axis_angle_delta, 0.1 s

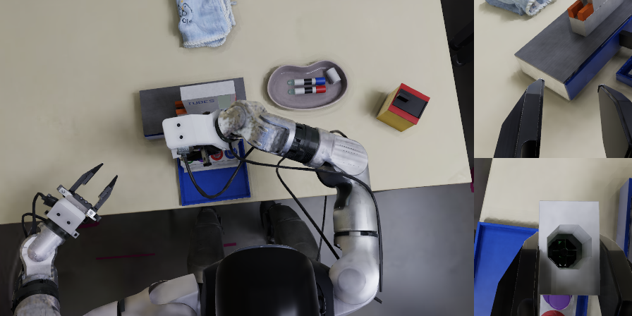R 254 120 141, -13 69 -71, 99 17 -2, 26. L 218 268 146, 75 -60 -27, -66 -68 -32, 30. Camera 114 31 921, 15 -1 -99, -7 -100 0

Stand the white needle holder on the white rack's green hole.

right position: 0.0 0.1 -0.5; rotation: 0.20 -0.63 0.75 1.0; gripper: 0.0
left position: 0.0 0.0 0.0; rotation: -0.56 -0.58 0.59 0.1; gripper: 3.0
